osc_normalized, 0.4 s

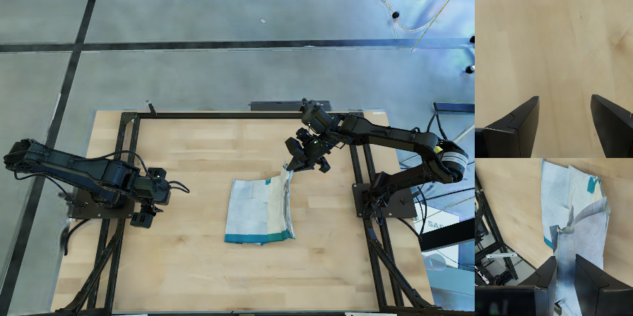R 62 -150 162, -37 64 -67, -7 -74 -67, 12. L -38 279 113, -6 -31 -95, -98 18 0, 39. Camera -298 38 1049, 41 -1 -91, -1 -100 1

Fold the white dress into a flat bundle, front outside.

[0.001, -0.034, -0.020, 0.031, 0.002, 0.005, 1.00, 0.000, 0.000, 0.000, 0.000, 0.000, 0.000, 0.05]
